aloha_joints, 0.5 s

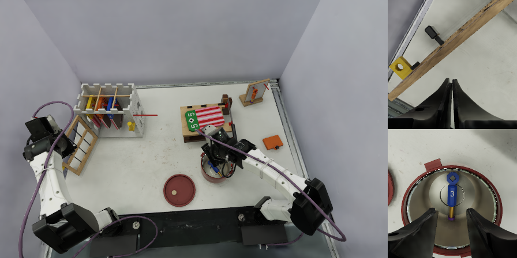R joints 36 76 55 -39 1 2, 241 -129 128, 42 29 -86, 57 -82 0, 35. L joints 28 76 72 -52 -3 -6, 276 460 213, 47 32 -82, 57 -82 0, 0. Camera -99 -21 995, 49 -3 -87, -7 -100 -1
[0.484, 1.330, 1.258, -0.899, -0.053, -0.100, 0.00, 0.636, 1.324, 0.959, -0.689, 0.016, 0.041, 0.40]

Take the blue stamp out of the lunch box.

[0.484, 1.330, 1.258, -0.899, -0.053, -0.100, 0.00, 0.637, 1.385, 0.863, -0.505, 0.035, 0.067, 0.41]
